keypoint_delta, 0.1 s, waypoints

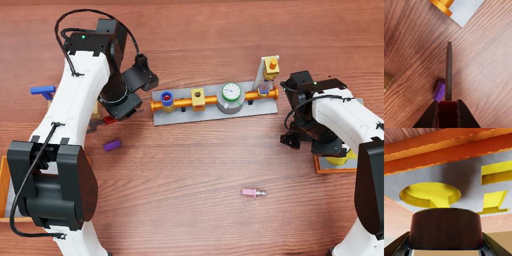R 338 822 263, 63 77 -7, 19 -7 98, 53. L -172 767 324, 3 100 -6, 68 -6 -73, 15. Camera 896, -2 94 35, 100 2 0

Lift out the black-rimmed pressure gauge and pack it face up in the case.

R502519492517487527501496447 L506503509439498500465493483
